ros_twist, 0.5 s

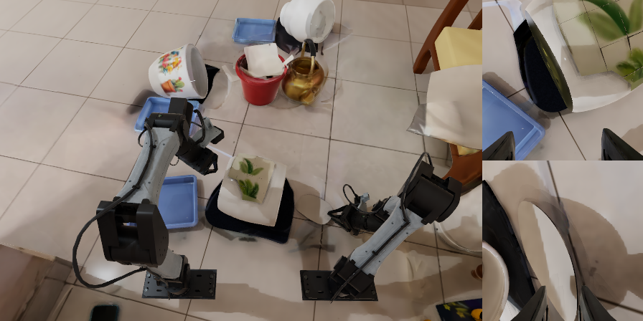R 248 -282 43, 42 62 -67, -39 -54 -74, 24. L 307 154 312, 16 -32 -93, -62 -77 16, 59. Camera -109 36 1008, 52 2 -85, 1 -100 -2

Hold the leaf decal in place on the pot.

right_twist: {linear: {x: -0.023, y: -0.029, z: 0.073}, angular: {x: -0.13, y: 0.11, z: 0.01}}
right_gripper: {position: 0.045}
left_twist: {linear: {x: 0.001, y: 0.000, z: -0.002}, angular: {x: 0.00, y: 0.00, z: 0.00}}
left_gripper: {position: 0.060}
